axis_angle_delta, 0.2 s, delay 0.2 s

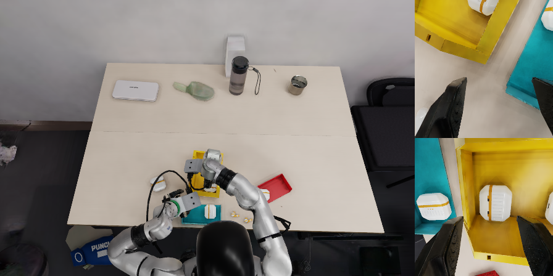R 303 21 83, -16 12 -98, 96 -20 -18, 49. L 240 107 63, 39 -34 -86, -91 -29 -30, 61. Camera 49 33 998, 43 -2 -90, -6 -100 -1

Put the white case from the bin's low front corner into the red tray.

right position: 0.4 -0.5 -0.2; rotation: -0.84 -0.53 -0.12 1.4; gripper: 4.8
left position: 3.0 4.9 0.9; rotation: -0.36 -0.15 0.92 36.4; gripper: 6.0
